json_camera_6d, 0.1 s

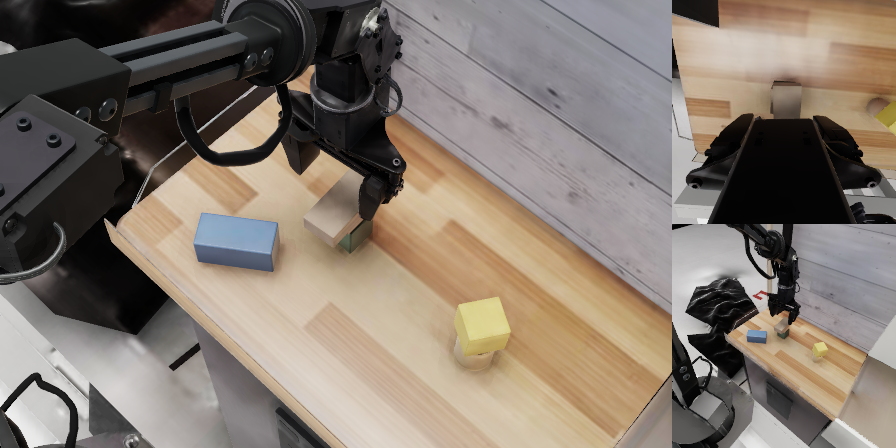R 2 -33 652, 0 52 85, 79 53 -32, 51. Camera 633, 0 -51 -86
{"arm": {"position": [0.002, -0.033, 0.652], "rotation": [0.619, -0.671, 0.408, 0.785, 0.529, -0.322], "gripper": 0.051}}

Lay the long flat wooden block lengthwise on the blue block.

{"arm": {"position": [0.006, -0.026, 0.662], "rotation": [0.629, -0.662, 0.407, 0.777, 0.537, -0.328], "gripper": 0.051}}
